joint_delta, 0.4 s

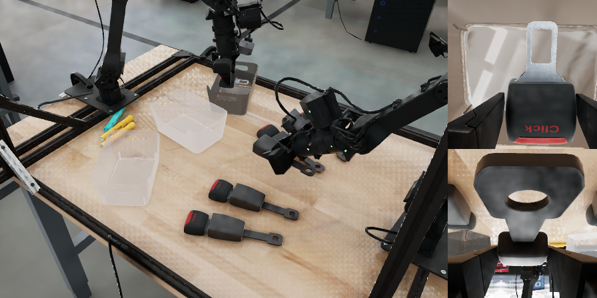R joints -3 80 26 18 1 1, 18 -100 82, 6 81 -59, -100 7 -1, 50. L joints 43 106 78 -55 4 18, 235 179 83, 4 -13 -99, -92 -40 1, 50. Camera -647 -421 705, 62 44 -65, 58 -82 0

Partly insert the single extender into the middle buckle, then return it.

R511443610315507508459 L502479573408500501459
